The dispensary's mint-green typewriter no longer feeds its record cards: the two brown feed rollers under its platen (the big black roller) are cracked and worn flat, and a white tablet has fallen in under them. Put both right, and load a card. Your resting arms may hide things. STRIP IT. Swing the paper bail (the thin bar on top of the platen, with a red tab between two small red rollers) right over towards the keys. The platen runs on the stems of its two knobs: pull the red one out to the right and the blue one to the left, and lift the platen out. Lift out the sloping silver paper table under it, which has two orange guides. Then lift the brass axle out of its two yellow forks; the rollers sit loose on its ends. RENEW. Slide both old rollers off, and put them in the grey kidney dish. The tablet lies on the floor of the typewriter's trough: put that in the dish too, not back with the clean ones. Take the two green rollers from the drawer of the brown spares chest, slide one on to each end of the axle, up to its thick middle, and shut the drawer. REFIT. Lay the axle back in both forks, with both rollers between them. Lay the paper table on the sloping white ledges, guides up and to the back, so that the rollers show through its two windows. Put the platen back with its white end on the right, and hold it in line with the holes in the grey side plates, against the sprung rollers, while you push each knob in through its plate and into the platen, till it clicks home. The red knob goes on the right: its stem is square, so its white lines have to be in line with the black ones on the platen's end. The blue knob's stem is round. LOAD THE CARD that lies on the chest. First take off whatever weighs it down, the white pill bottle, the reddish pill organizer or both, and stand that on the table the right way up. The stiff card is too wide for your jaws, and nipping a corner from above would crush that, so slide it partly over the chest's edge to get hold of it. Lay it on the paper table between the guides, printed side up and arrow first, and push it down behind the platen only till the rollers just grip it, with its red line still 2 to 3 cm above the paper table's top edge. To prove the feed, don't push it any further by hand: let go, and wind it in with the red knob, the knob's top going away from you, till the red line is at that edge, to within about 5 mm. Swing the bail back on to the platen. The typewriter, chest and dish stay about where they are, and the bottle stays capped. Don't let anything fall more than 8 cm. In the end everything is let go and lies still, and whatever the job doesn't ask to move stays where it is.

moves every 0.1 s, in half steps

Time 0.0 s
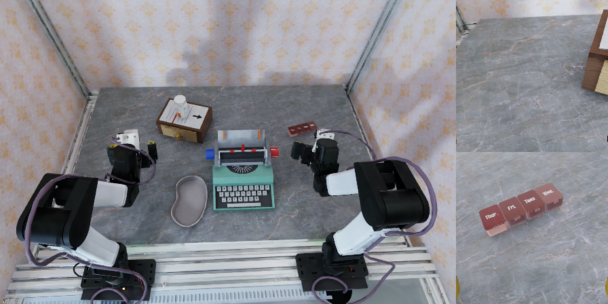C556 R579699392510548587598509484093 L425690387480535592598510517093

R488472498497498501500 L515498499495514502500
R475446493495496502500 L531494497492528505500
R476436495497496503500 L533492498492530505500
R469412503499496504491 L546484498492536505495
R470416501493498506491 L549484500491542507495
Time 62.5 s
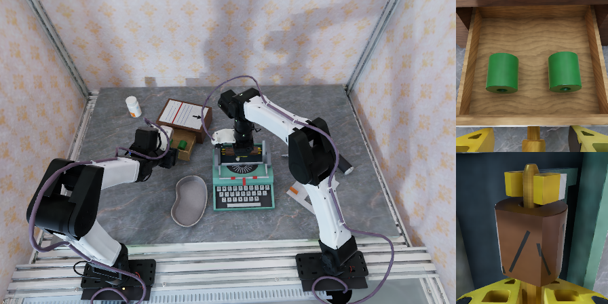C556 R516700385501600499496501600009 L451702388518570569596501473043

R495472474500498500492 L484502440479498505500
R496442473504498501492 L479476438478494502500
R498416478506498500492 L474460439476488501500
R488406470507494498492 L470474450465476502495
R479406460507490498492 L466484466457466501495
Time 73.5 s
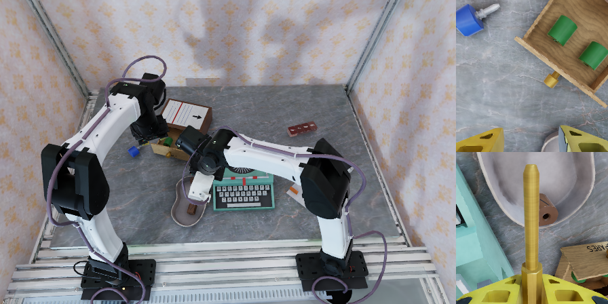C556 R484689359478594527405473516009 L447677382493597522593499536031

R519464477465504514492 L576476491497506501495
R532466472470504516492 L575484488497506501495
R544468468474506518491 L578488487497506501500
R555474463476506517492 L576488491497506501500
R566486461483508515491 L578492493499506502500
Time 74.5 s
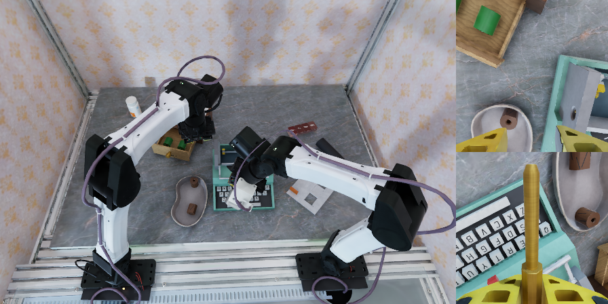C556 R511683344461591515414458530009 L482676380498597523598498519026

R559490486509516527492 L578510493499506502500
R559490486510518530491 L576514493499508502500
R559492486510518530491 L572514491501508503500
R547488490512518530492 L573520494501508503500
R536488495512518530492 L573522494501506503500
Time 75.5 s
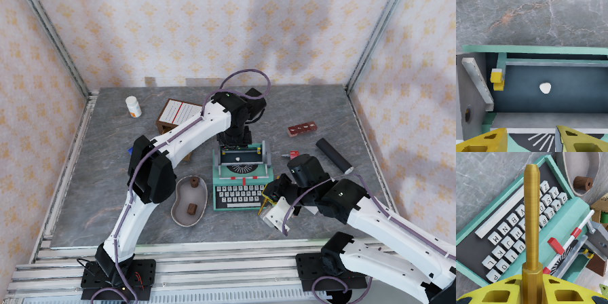C556 R531682336443575535435433537009 L509684379502597523600497507026

R495490513507510516492 L529514496
R494488515508510514492 L526514495
R494488517506510513491 L517510496499500502500
R495488518506510511492 L514508497
R495490518505510510492 L512508496499500502500
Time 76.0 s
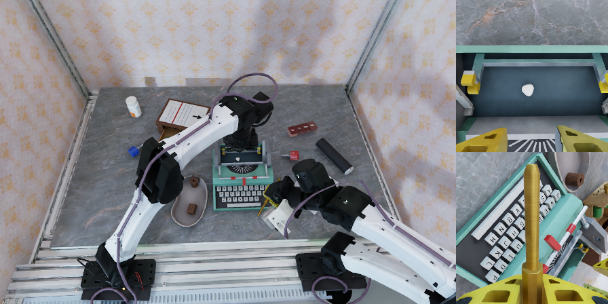C556 R531682336440570538441429538009 L514686379502597524600497505026

R496490516507510509492 L517508496
R495490518505508508492 L515510495
R497490520506508507492 L509506493
R497490520504508506492 L502504494
R495492519505506504492 L500500496
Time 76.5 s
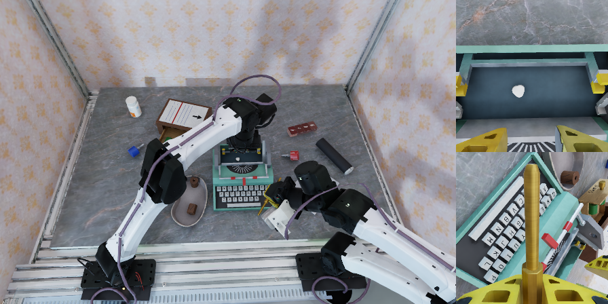C556 R531681336439568540444427538009 L516688379502597524600497504026

R495494518505506504492 L501500496
R499496513
R501498509 L500504496
R502500505 L498504495
hold
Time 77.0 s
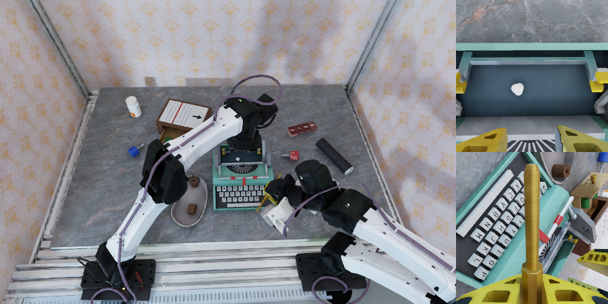C556 R531680338438565544446424537009 L516687379502597524600497505026

hold
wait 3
L492514505499502502500
L482528513497500503500
L477542515496502505500
L479546516496502505500
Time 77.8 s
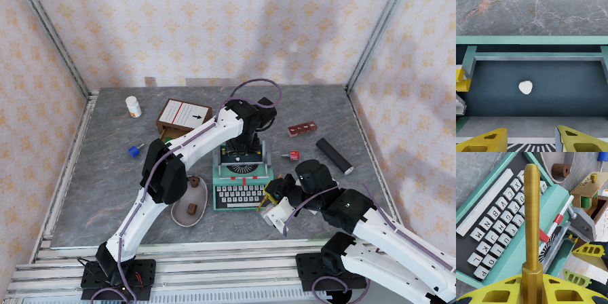C556 R531680338438565544446424537009 L514691378498598521600501505026

L486546520
L491544522
L497546518
L502542518503504497500
L504528519504502495500
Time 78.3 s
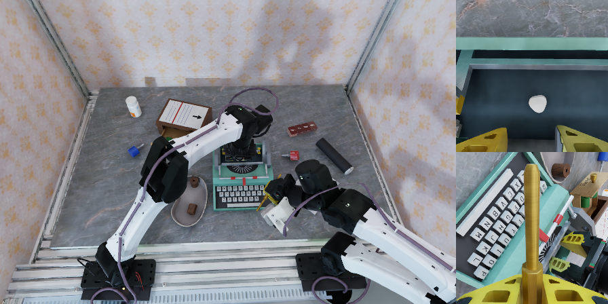C556 R531680338438565544446424537009 L512699378496598519600503505026

L503522520505502493500
L502524518504502495500
L499526515
L501522515
L499522515
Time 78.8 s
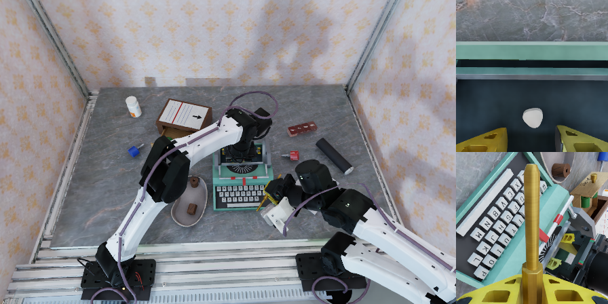C556 R531680338438565544446424537009 L513703379497598520600502505026

L499522515
L497518514
L498514512
L496512509
L495510509
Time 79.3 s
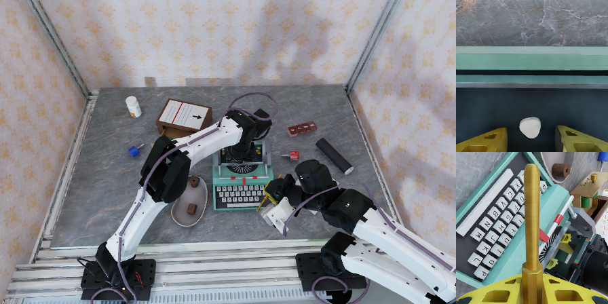C556 R531680338438565544446424537009 L513704380497598521600502505026

L495510509
L495510509
L495508507
L496508505
L496508505
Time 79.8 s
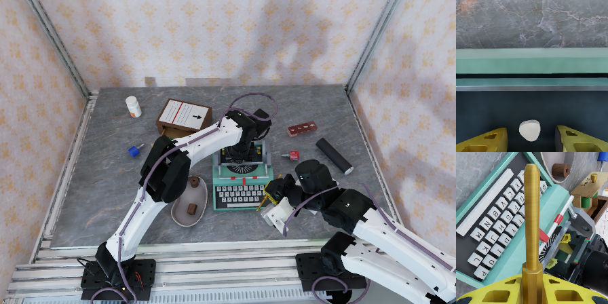C556 R531680338438565544446424537009 L513705380498598521600502504026

L496508505
L496508505
L496508505
L496508505
L496508505
L496508505
L496508505
L496508505499500497495
L496508505499498497495
L494508504498498499495
L494508504498498499495
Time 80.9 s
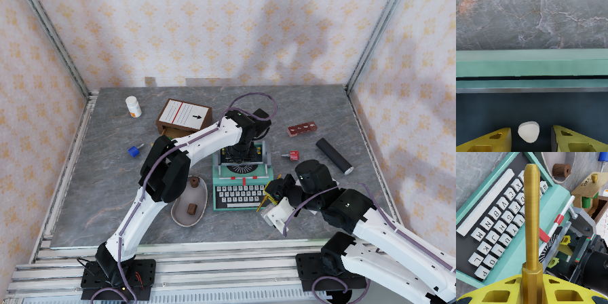C556 R531680338438566544446425537009 L513705380498598521600501503020

L494508504498498499495
L497508503498500499495
L497508501498500499495
L498508499498500499495
L501508498498500499495
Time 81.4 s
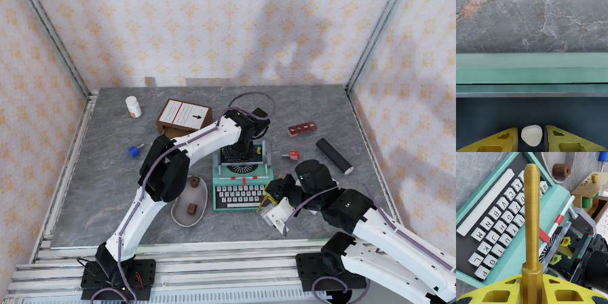C556 R531680338438566544446425537009 L512705381498598521600501504012

L501508498498500499495
L501508498498500499495
L501508498498500499495
L501508498498500499495
L505484493498502499508
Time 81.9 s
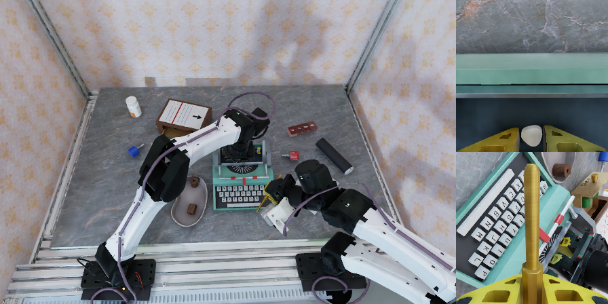C556 R531680338438566544446425537009 L512705381498598521600501504011

L506458490
L506430490
L508402490501502498500
L500380489504502495500
L486374482502500494500
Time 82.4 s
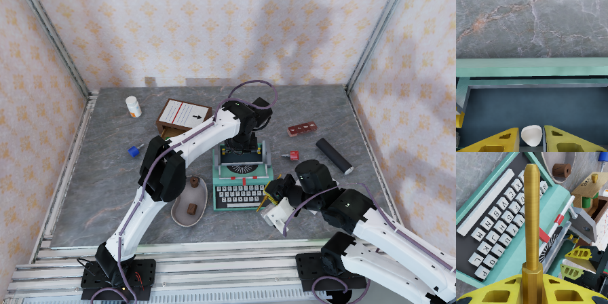C556 R531680338438566544446425537009 L514694382501597524600498504011

L458398458494500500500
L440402445493502497500
L431406435491502496500
L429424428490504494500
L437444431490504492500
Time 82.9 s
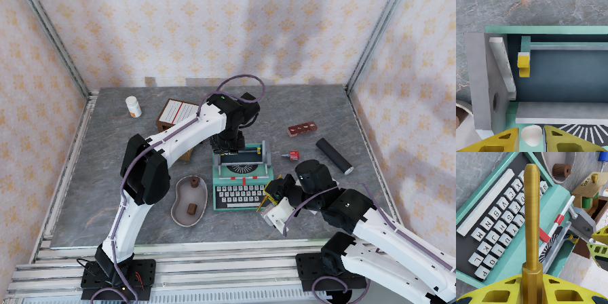C556 R531680338438566544446425537009 L501686374496599517600503505011

L439468430488506493500
L448482439491506490500
L454488446494506487500
L457490449497506486500
L462494453497504486500
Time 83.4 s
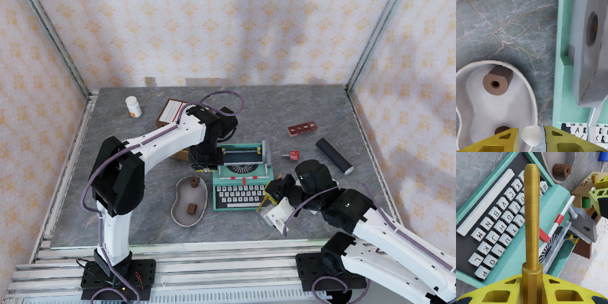C556 R531680338438566544446425537009 L485692361493600505600507504011

L466502459498504484500
L468510460497504486500
L473520464499506487500
L479524471501506485500
L487524478501506485500
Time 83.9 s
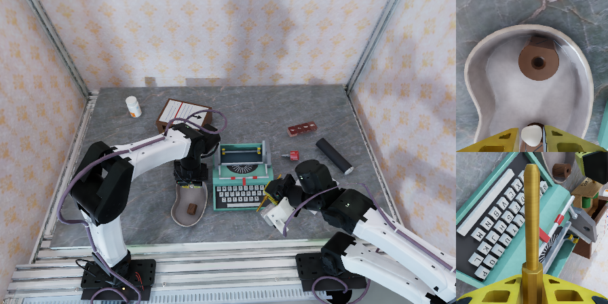C556 R531680338438566544446425537009 L474703352492600498600508503011

L500522489504504484500
L511516500506504485500
L518508505508504486500
L521500506508502486500
L519498505507502488500
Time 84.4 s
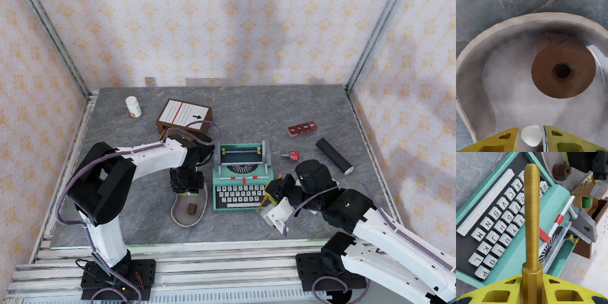C556 R531680338438566544446425537009 L472710350494600499600506502011

L518498503504502489500
L518498503504502491500
L516498502501502492500
L516502502501502492500
L515506499500502494500
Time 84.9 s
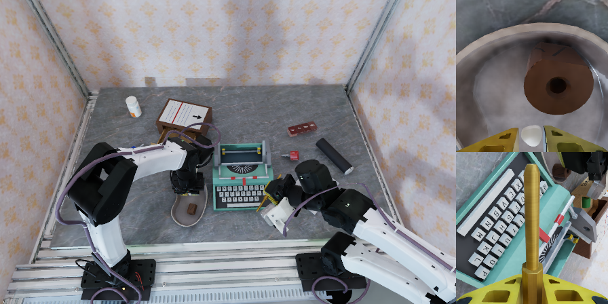C556 R531680338438566544446425537009 L472713351497600501600503502011

L512506496498502495500
L512500496
L514494497
L514492497
L512492496
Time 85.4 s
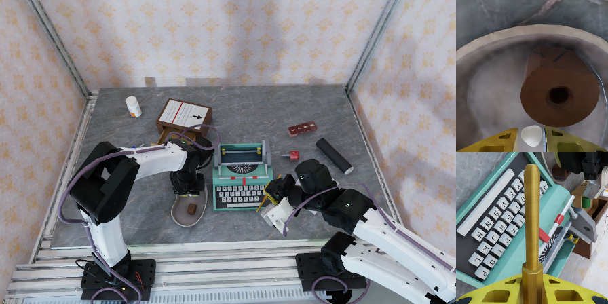C556 R531680338438566544446425537009 L472714351497600501600503502011

L512492496
L510492497
L507492498
L504492501
L503492503
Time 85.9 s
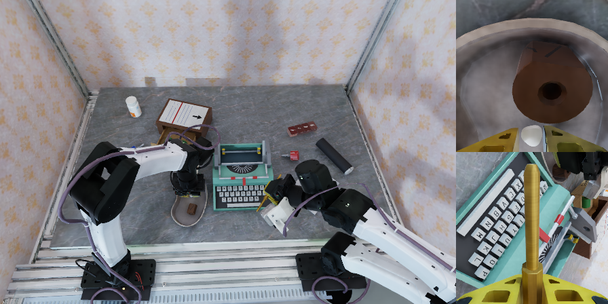C556 R531680338438566544446425537009 L473714351499600500600501501011

L503492503
L501492503
L500494500
hold
hold
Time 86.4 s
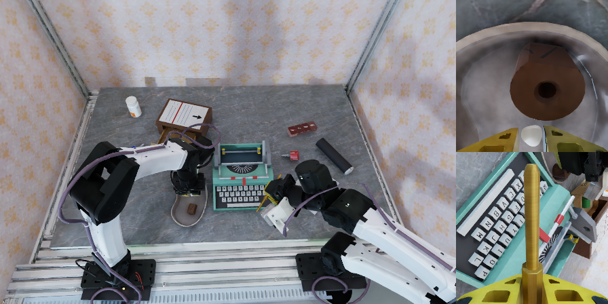C556 R531680338438566544446425537009 L473713351499600500600501501011

hold
hold
hold
L499498502503500499515
L499500502503500499515
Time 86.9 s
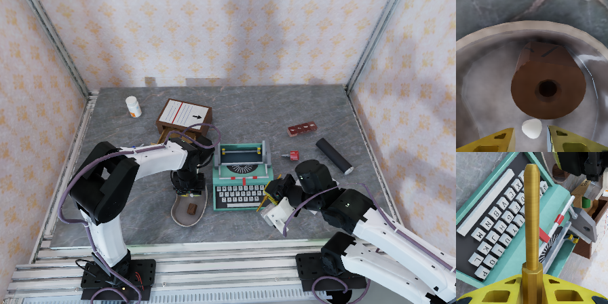C556 R531680338438566544446425537009 L473713351499600499600501501021

L500500500503500499510
hold
hold
hold
R479496516502502505492 L500478500
R457490533505502510492 L500456500
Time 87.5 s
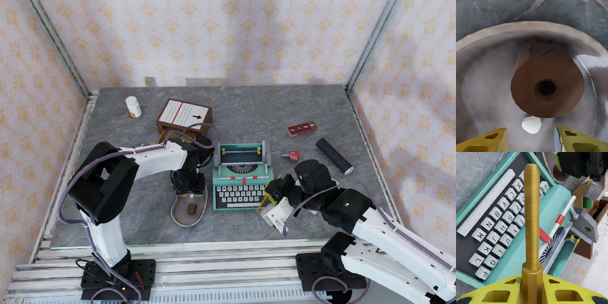C556 R530681339439566543446425538009 L473712351499600500600501501026

R440482550509506514492 L499432504
R430468561516508521492 L498414506
R430452565522510526492 L491412524501504498500
R434442567525512529492 L480418535500508500500
R440438561524512526492 L472434539499510502500
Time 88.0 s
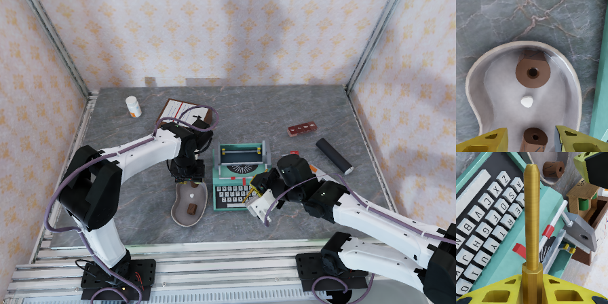C556 R521684346437564545449423539009 L474697357502600505600498500026

R443438559524510526492 L469446548500512500507
R443436559522510526492 L468458554500516500507
R440432561524510526492 L468468561501516498500
R438428560523510528492 L471484570499518497500
R436426561525510529492 L472500573499520497500
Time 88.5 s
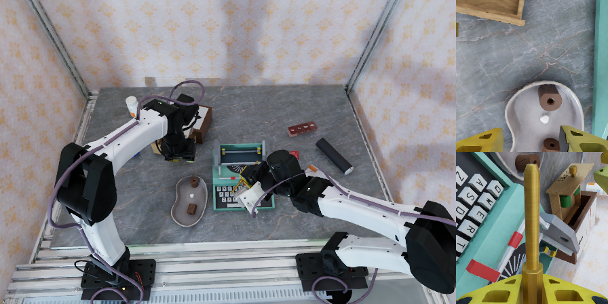C556 R513683354435557550456418536009 L468687370506599511600495493032

R439426558523510528492 L475508572497522497500
R438424560524510526491 L476516574500522496500
R439424558524510526492 L479522578500522494500
R442426557524510526492 L482528575502522494500
R453434544520510525492 L489528556500516494500
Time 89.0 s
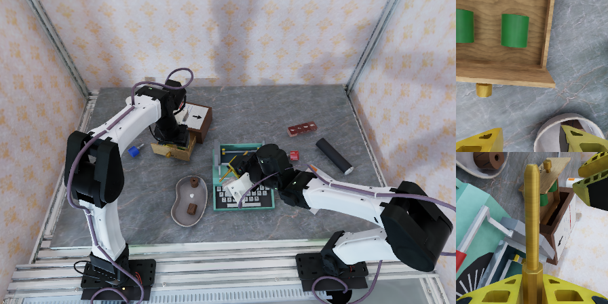C556 R505680361433549555462413532009 L462688384508599512598494483032

R459436540519508522492 L495530547502514494500
R461436534517508522492 L500530545502512494500
R461438534517508522492 L501532552505510493500
R464440531516506521492 L500534551505508493500
R467444530514506518492 L500530545505506493500
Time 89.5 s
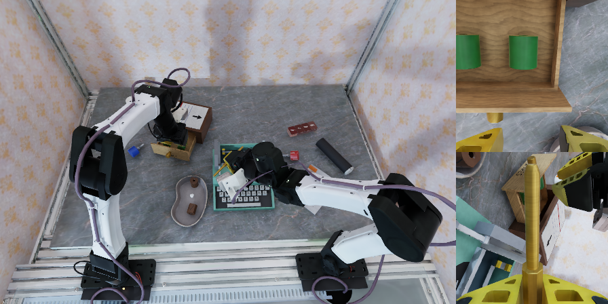C556 R502679365432544558466410529009 L460692388510599512597493477032

R468444526514506518492 L501526541505506493500
R470444527514506518492 L504524540505506493500
R472446523515506517492 L504524540505504493500
R472446523513506516492 L502526539504504495500
R472446523513506516492 L501524537504502495500
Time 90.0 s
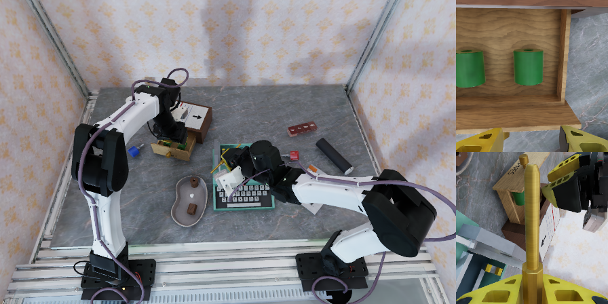C556 R500678367432542560468409528009 L460694392511599513596492474032

R475448520513506516492 L502522533504502495500
R478452517511506515492 L504518527502502494500
R479454516509504514492 L505516526
R482454514509504514492 L504516523
R482456514509504514492 L503518520
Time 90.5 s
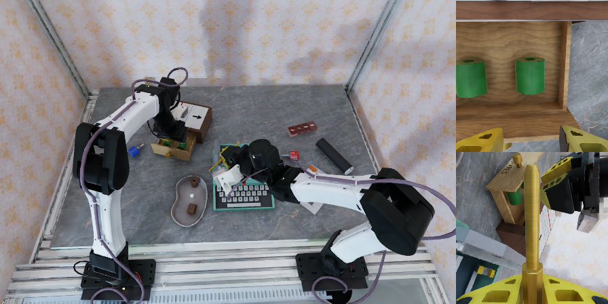C556 R499676368431540561470408526009 L460695394512598513596491473032

R484460513510504512492 L502516518
R488472508507502509492 L502510511
R496486505 L503502508
L503496503
hold
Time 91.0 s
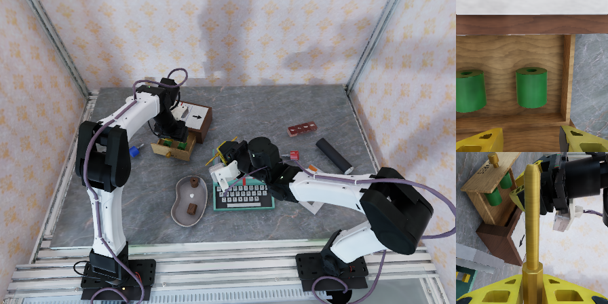C556 R497671369430533563476406523009 L460697395514598513596490473032

hold
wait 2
L506512507514498497506
L514526514528498494506
L515538512531496493505
L515528517531496493500
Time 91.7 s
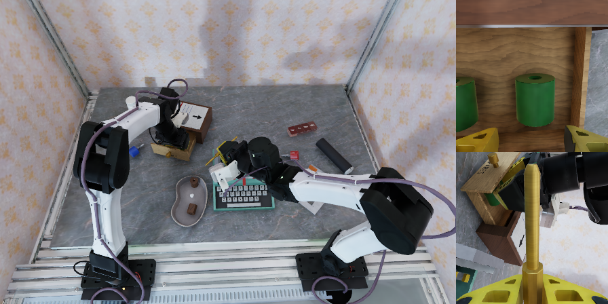C556 R497671369430533563476406523009 L460705395515597519596490473038

L517504528531496493500
L516500521524496494500
L511490511517496496500
L509494505511496498500
L507498498509496499500
